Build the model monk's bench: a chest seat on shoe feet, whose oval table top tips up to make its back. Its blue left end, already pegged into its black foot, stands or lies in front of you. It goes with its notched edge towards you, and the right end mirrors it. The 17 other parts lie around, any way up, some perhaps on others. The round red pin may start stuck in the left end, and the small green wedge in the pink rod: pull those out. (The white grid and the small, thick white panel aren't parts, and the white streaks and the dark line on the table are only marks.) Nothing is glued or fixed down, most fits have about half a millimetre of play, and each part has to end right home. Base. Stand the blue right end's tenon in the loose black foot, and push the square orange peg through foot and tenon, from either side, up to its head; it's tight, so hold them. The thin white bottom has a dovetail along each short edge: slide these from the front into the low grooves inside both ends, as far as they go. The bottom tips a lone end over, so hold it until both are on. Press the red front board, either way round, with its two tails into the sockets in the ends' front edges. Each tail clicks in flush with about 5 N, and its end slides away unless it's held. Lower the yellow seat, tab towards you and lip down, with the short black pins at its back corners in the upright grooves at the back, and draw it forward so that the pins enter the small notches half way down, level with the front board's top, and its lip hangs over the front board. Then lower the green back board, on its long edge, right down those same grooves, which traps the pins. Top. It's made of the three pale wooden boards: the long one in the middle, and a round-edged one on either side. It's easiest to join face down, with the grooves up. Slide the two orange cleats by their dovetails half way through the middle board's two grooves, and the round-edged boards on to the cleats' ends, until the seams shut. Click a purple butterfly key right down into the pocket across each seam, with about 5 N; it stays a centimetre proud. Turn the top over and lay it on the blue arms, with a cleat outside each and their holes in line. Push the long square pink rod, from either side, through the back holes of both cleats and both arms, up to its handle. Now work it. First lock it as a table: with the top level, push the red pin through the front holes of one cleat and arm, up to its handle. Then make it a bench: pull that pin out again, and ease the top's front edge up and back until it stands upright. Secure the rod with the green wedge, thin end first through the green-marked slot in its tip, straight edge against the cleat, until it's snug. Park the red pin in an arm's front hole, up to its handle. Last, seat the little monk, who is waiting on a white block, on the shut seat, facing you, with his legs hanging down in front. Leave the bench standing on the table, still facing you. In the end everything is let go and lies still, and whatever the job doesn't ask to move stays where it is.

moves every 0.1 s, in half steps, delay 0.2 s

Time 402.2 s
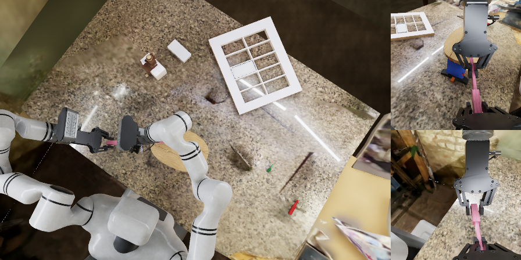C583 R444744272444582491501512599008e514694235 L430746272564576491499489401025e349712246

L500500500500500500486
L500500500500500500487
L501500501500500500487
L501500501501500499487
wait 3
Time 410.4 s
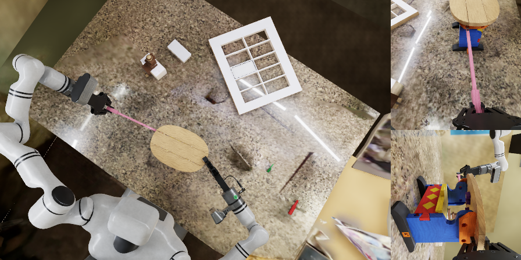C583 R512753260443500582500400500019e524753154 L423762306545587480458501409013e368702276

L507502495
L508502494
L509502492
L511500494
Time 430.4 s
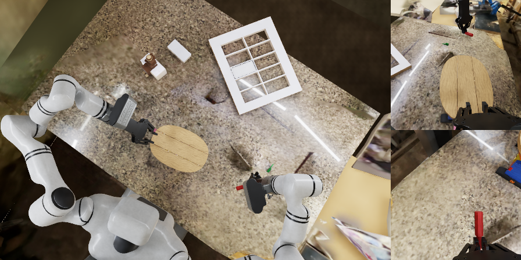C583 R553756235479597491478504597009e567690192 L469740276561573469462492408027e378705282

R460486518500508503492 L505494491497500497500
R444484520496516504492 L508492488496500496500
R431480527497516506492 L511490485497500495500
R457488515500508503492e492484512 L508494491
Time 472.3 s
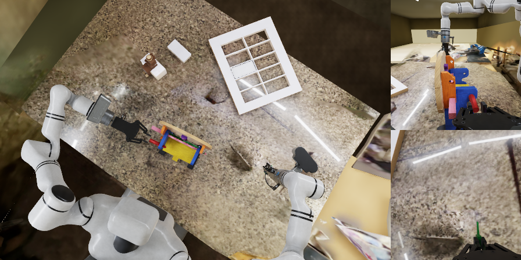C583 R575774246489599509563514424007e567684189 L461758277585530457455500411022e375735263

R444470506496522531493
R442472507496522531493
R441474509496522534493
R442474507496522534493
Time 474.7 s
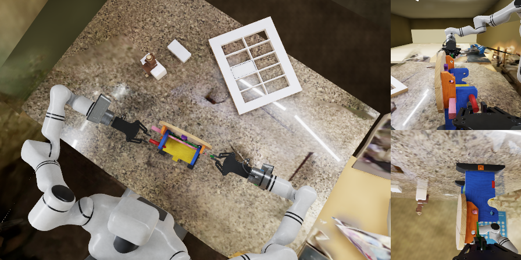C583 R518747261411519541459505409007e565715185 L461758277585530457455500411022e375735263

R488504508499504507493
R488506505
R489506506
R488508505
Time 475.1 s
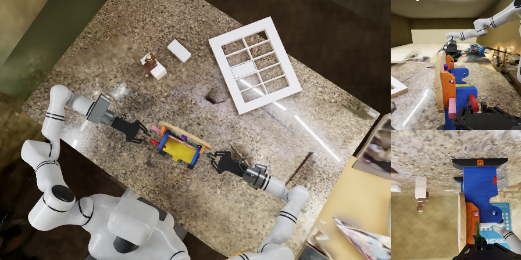C583 R515748262411513544456500410007e564719184 L461758277585530457455500411022e375735263

R488508505
R492506503
R496504502
hold
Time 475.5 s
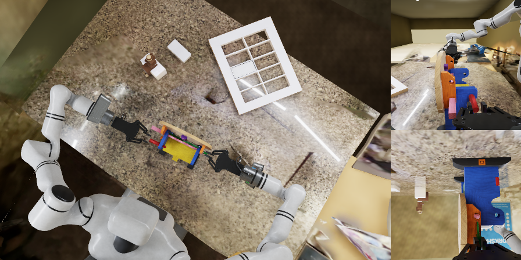C583 R513749263411513544456501410007e563720184 L461758277585530457455500411022e375735263

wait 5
R500502500
R500504500
R501506501
R500506500
R500504500
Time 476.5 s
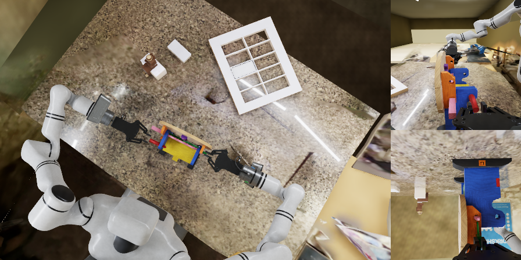C583 R513750264411513544456501410007e563720184 L461758277585530457455500411022e375735263

hold
R500502500
R500502500
R500504500
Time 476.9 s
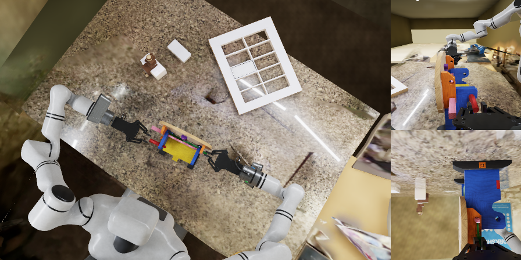C583 R513751264411513544456500410007e563721185 L461758277585530457455500411022e375735263

R500506500
R500510500
R500512500
R500514500
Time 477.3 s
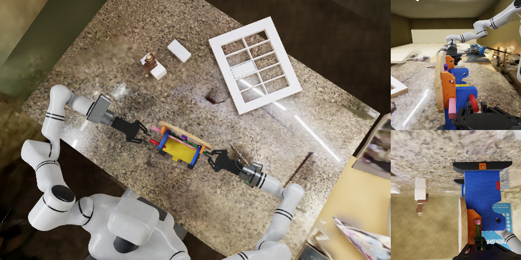C583 R513752264411513544456501410007e562721185 L461758277585530457455500411022e375735263

R500514500
R500514500
R500514500
R500514500
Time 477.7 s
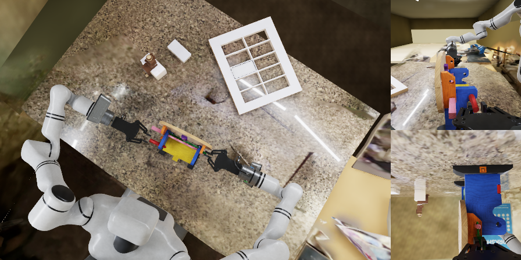C583 R512753264411512544456501410007e562722186 L461758277585530457455500411022e375735263

R500514500
R501514499
R501514499
R501514499
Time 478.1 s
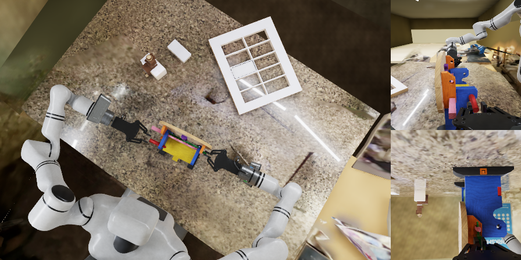C583 R512755264411511544456501410007e561723187 L461758277585530457455500411022e375735263

R500500500500500500493
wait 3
R501502499497500497493
R504504498497502495493
R504506498
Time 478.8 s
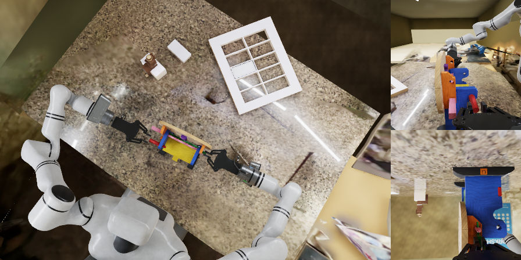C583 R512755264411511544456501410007e561724187 L461758277585530457455500411022e375735263

R503508500
R503510500
R503510500
R503512500
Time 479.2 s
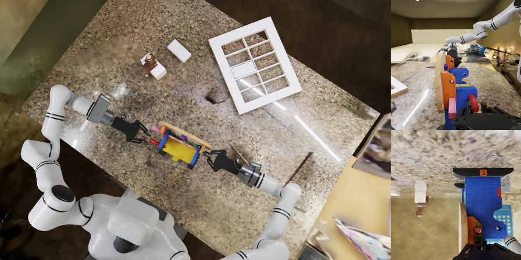C583 R512755264411513544455501410007e561723186 L461758277585530457455500411022e375735263

R503512500
R503514500
R503514500
R503514500
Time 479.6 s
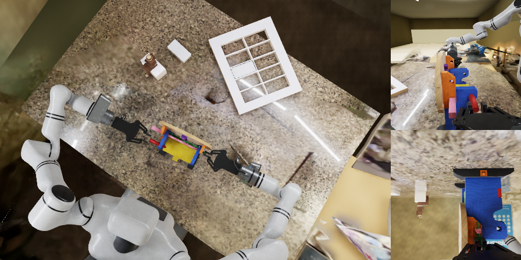C583 R512755264411512544455501410007e561723186 L461758277585530457455500411022e375735263

R503514500
R503514500
R503514500
R503514500
R503514500
R503514500
R503514500
R503508500
R504504498
R504506498
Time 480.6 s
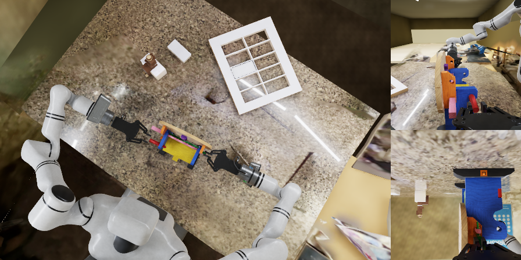C583 R512755264411512544456501410007e561724186 L461758277585530457455500411022e375735263

R504508498
R501510499
R501512499
R504514498
R504514498
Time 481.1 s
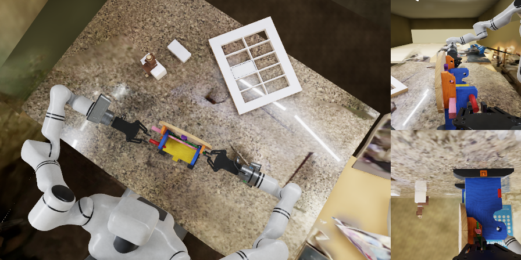C583 R512755264411513544455501410007e561723186 L461758277585530457455500411022e375735263

R501514499
R501512499
R503512500
R504512498
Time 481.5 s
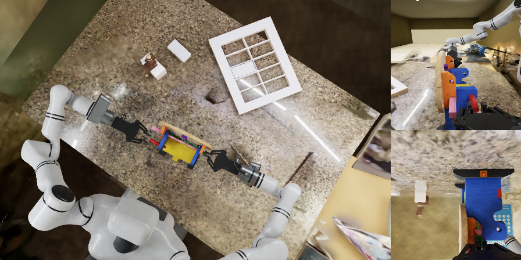C583 R512756264411512544455502411007e561724186 L461758277585530457455500411022e375735263

R504512498
R501512499
R501512499
R504512498
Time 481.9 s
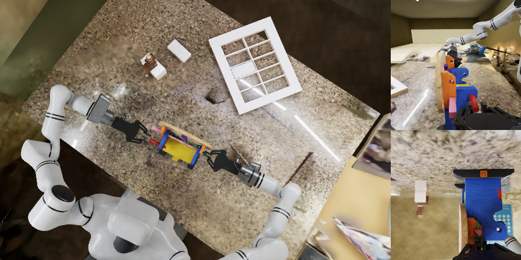C583 R512756264411512544455501411007e561724186 L461758277585530457455500411022e375735263

R504512498
R504512498
R501512499
R503506500
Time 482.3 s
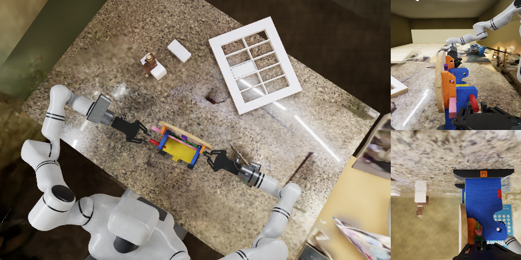C583 R512756264411512544455501411007e561724186 L461758277585530457455500411022e375735263

R504502501497500495493
R506504500
R506506500
R504508501
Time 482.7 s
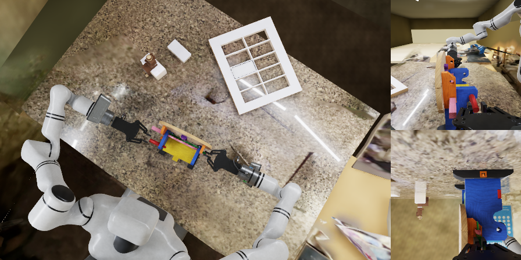C583 R512756264411514544456501410007e561723186 L461758277585530457455500411022e375735263

R503508500
R501510501
R503512500
R503510500
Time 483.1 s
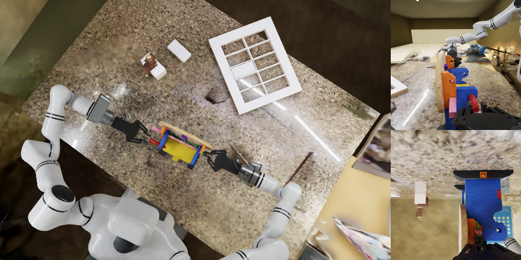C583 R512756264411514544456502410007e561723186 L461758277585530457455500411022e375735263

R503510500
R503510500
R503510500
R503508500
R503508500
R503508500
R503508500
R503508500
R501506499
R503502497
R503504497
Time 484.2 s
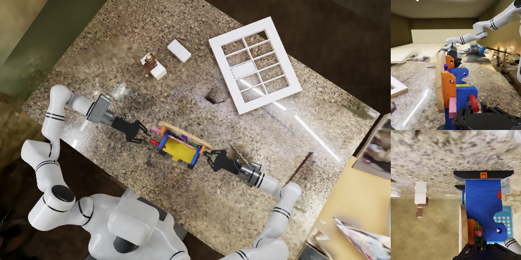C583 R512756264411514544456502410007e561723186 L461758277585530457455500411022e375735263

R503506497
R503506497
R503508497
R501508499
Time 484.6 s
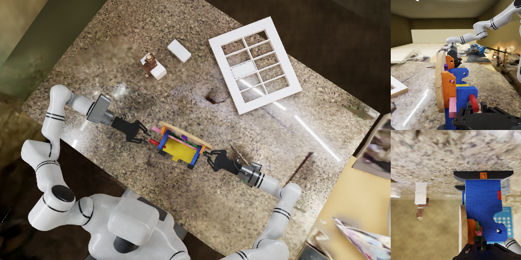C583 R512756264412514544455502410007e562723186 L461758277585530457455500411022e375735263

R501508499
R501508499
R501508499
R501508499
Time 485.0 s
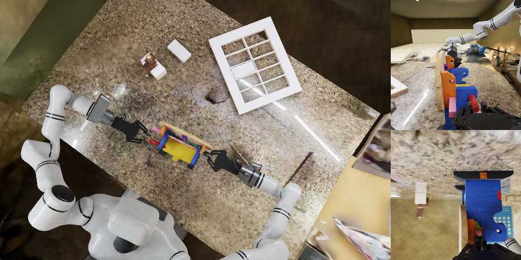C583 R512756264411514544455502411007e561723186 L461758277585530457455500411022e375735263

R501508499
R501508499
R501508499
R501504499499500499514
R501500501499500499506
hold
R499494501
R499494501
R500494500
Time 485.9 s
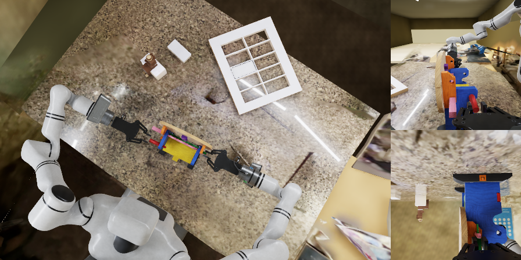C583 R513757264412516544455501411013e561723186 L461758277585530457455500411022e375735263

R501494501
R501496501
R501496501
R499494501
R497494500
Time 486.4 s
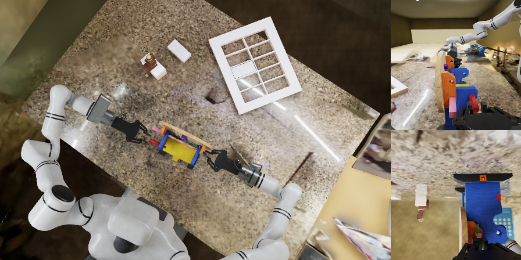C583 R513757264412516544455501411013e562723186 L461758277585530457455500411022e375735263

R497494500
R499494501
R499494501
R499494501
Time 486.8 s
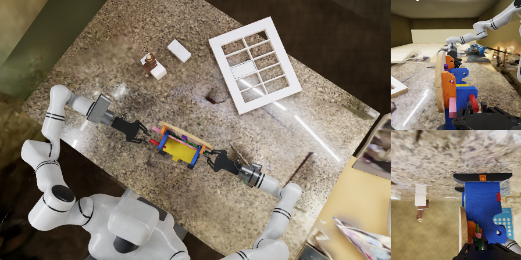C583 R513757264412516544455501410013e562723186 L461758277585530457455500411022e375735263

R499494501
R501496501
R501496501
R500494500
R497494500
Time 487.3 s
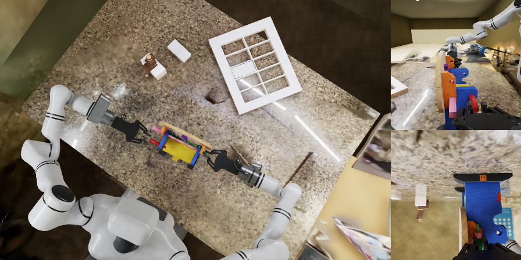C583 R513757264412516544455501411013e562723186 L461758277585530457455500411022e375735263

R497494500
R499494501
R499494501
R500494500
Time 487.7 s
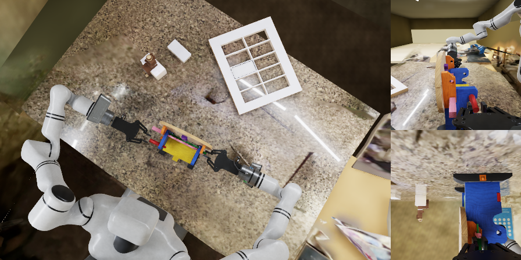C583 R513757264412516544455501410013e562723186 L461758277585530457455500411022e375735263

R500494500
R501496501
R500496503
R499494501
R497494500
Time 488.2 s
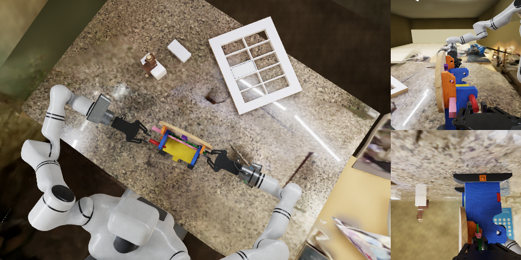C583 R513757264412516544455501411013e562723186 L461758277585530457455500411022e375735263

R499494501
R500494500
R500494500
R518492492 L492500530499486507526
R536488484 L485498559499472513526
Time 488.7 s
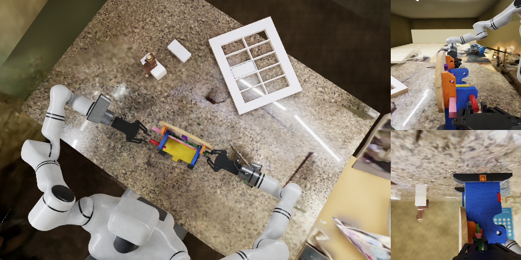C583 R513757264412516544455501410013e562723186 L461758277585530457455500411022e375735263

R528488490 L480500573501468514516
R511490497 L481504572499466516500
R504492498 L484506569499466516500
R504492498 L484508569499468516500
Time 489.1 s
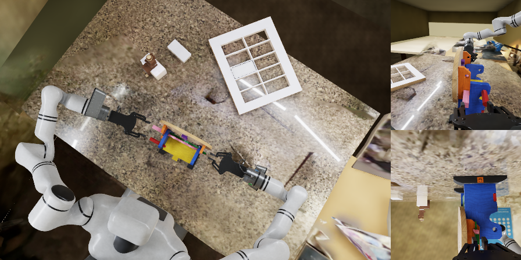C583 R517757261412516544455501411013e562722187 L459757288589537473472495404048e371733261

R504492498 L486510570499468516500
R506492500 L487510569499466516500e491500489
R506492500 L487510569499466516500e495504490
R503492500 L491512567501468514500
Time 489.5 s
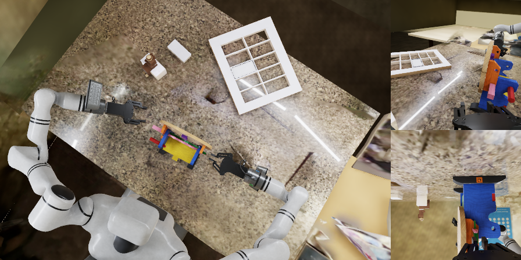C583 R518757260412516544455501411013e562722187 L456759302588546494497492400048e367731259

R501494499 L491512567501468514500
R501494501 L488512567501468514500
R497494503 L488512567501468514500
R495494503 L490512569501468514500
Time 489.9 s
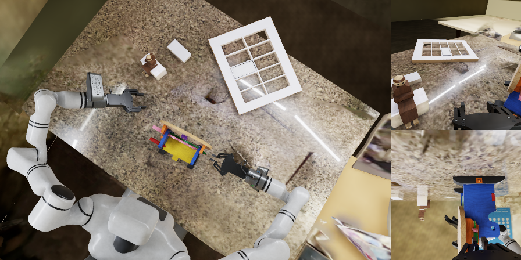C583 R519757260412516544455501411013e562722187 L454762317582556514523491403048e366731258

R495494503 L493510568501468514500
R496496504 L491508567502468513500
R497496503 L497502540503484508500
R497494503 L498502533503486508500
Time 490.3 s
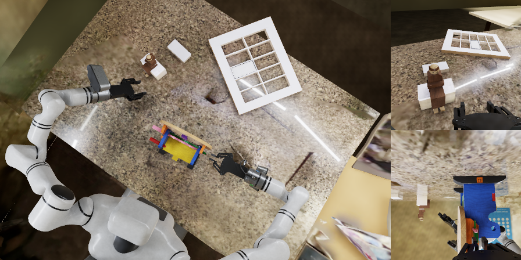C583 R518756260412516544455501410013e562722187 L451765331570564533548492412048e367729261

R495494503 L494508540500480508500
R495494503 L495504541503482508500
R499494501 L500500524502490504500
R500494503 L501500517502494504500
